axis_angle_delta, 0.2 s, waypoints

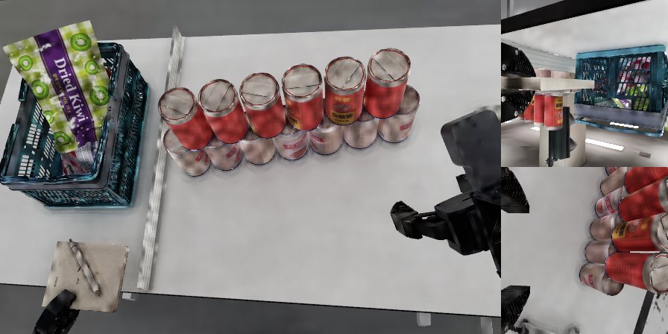R 362 -354 202, 48 20 -85, 39 -92 0, 84. L 225 259 76, 89 -45 0, 0 1 100, 12. Camera 145 -206 866, 38 16 -91, 3 -99 -16

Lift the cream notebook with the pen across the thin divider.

right position: 0.0 0.0 0.0; rotation: -0.54 -0.06 0.84 0.1; gripper: 8.5
left position: 0.3 2.1 -1.0; rotation: 0.90 -0.20 0.38 0.4; gripper: 0.0
